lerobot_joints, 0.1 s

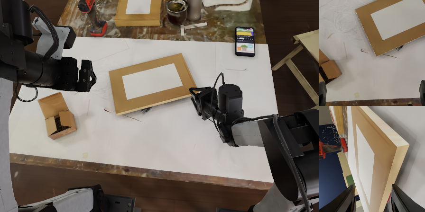R joints 18 105 36 42 -21 84, 397 -38 68, 68 59 -43, -37 -23 -90, 39. L joints 12 76 99 -84 7 11, 272 265 321, 48 -3 -88, -3 -100 1, 98. Camera 5 -3 721, 45 11 -88, 11 -99 -7
{"right_j1.pos": 18.1, "right_j2.pos": 105.3, "right_j3.pos": 35.7, "right_j4.pos": 42.5, "right_j5.pos": -20.9, "right_j6.pos": 83.7, "right_grip.pos": 39, "left_j1.pos": 11.8, "left_j2.pos": 76.1, "left_j3.pos": 98.5, "left_j4.pos": -84.5, "left_j5.pos": 7.1, "left_j6.pos": 11.5, "left_grip.pos": 100}

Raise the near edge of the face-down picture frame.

{"right_j1.pos": 18.9, "right_j2.pos": 109.6, "right_j3.pos": 35.1, "right_j4.pos": 47.7, "right_j5.pos": -20.4, "right_j6.pos": 86.6, "right_grip.pos": 39, "left_j1.pos": 11.8, "left_j2.pos": 76.1, "left_j3.pos": 98.5, "left_j4.pos": -84.5, "left_j5.pos": 7.1, "left_j6.pos": 11.5, "left_grip.pos": 100}
